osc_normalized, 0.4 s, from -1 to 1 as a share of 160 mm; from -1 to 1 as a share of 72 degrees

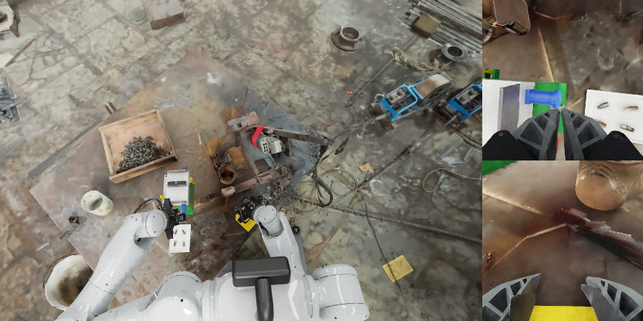R 361 27 14, 48 46 -75, 69 -72 0, 46. L 292 285 162, 30 -21 -93, -95 -6 -29, 1. Camera 51 39 1213, 41 -2 -91, -5 -100 -1

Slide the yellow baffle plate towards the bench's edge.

[0.000, 0.000, 0.000, 0.000, 0.000, 0.000, -0.14, 0.267, 0.391, 0.214, 0.040, 0.064, 0.007, 0.23]
